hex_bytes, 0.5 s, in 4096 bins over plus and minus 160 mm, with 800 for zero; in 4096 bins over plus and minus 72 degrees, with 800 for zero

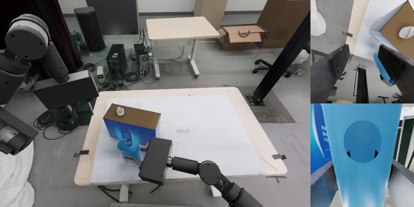R -103 579 248, -94 18 28, -29 -1 -96, 42. L -269 437 341, 3 100 -2, 92 -2 39, 50. Base. Head 2 48. Camera 696, 0 75 67, 100 0 0

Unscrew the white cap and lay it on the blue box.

4397FB6F5804804800A3A80080080080080080069D800800800800800
